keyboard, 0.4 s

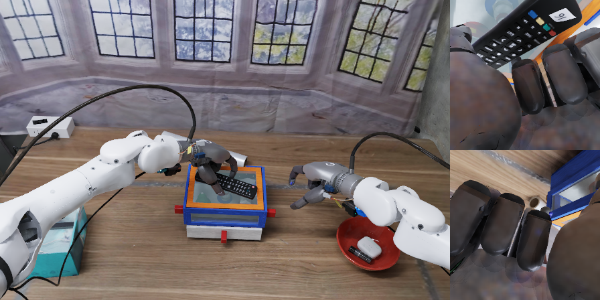R 206 757 631, -30 95 11, -6 9 -99, 59, tips -56 -127 238, -53 -201 238, -17 -140 136, 2 -141 135, 18 -144 125. L 20 772 681, 16 98 -6, 38 -1 93, 56, tips -67 132 230, -65 198 229, -28 144 137, -6 148 132, 11 151 128. Camera 918, 2 69 72, 100 -3 0

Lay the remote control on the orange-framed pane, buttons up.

R> x1 L> r8 z2
